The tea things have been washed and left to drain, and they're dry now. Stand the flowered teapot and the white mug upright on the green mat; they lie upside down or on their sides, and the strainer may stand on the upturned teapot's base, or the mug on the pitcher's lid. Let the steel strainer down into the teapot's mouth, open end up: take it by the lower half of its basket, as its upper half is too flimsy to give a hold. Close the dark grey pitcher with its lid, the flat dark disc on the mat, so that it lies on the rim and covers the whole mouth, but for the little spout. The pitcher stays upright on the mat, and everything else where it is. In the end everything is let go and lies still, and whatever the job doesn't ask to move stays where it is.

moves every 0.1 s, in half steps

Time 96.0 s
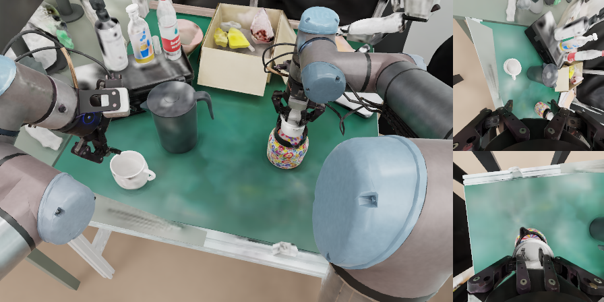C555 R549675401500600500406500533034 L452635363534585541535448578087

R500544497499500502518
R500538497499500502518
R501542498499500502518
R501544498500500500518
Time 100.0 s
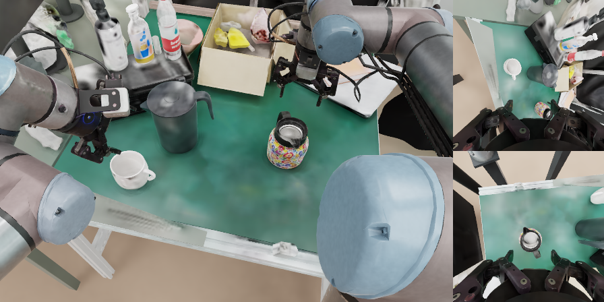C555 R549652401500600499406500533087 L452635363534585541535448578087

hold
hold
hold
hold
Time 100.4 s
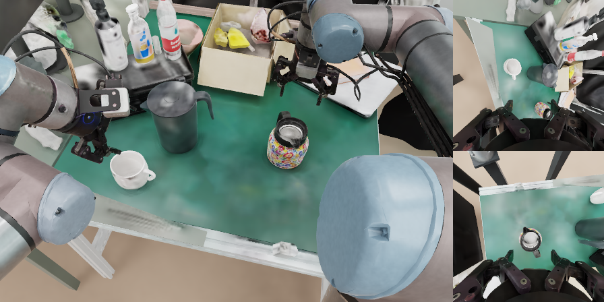C555 R549652401500600499406500533087 L452635363534585541535448578087

hold
hold
hold
hold
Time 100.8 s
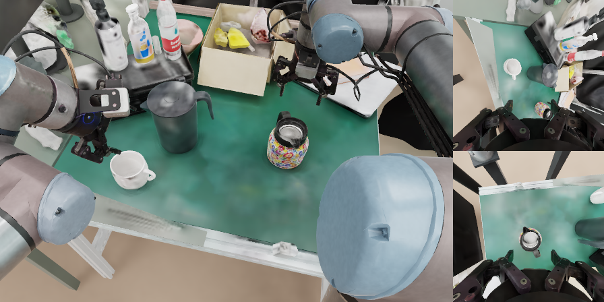C555 R549652401500600500406500533087 L452635363534585541535448578087

hold
hold
hold
hold
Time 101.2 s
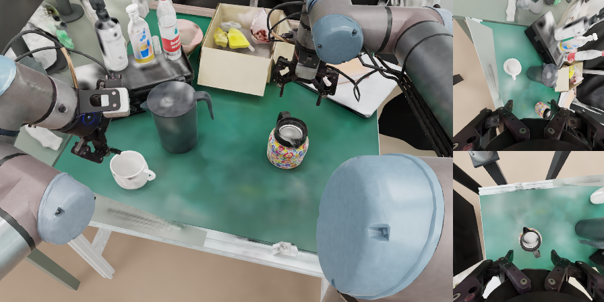C555 R549652401500600499406500533087 L452635363534585541535448578087

hold
hold
hold
hold
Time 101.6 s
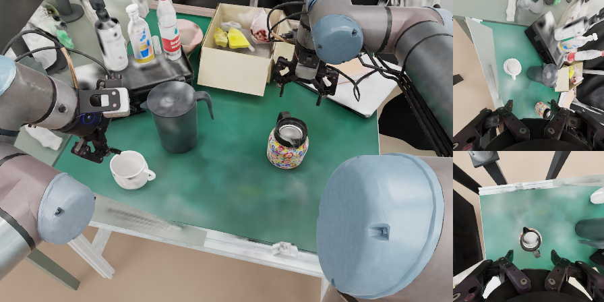C555 R549652401500600499406500533087 L452635363534585541535448578087

done
